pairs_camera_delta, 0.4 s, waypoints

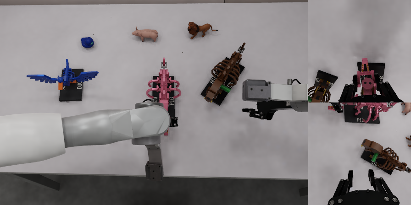R 244 1 723, -45 6 89, 5 -99 9, 32. L 33 58 829, 20 4 98, -98 2 20, 35. Camera 848, -1 -41 -91

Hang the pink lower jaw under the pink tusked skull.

R: position x=+0 y=+0 z=+0 rotation rx=+0.0 ry=+0.1 rz=+0.1 grip=+1 | L: position x=-4 y=-3 z=-2 rotation rx=+0.1 ry=+0.1 rz=-0.1 grip=-35
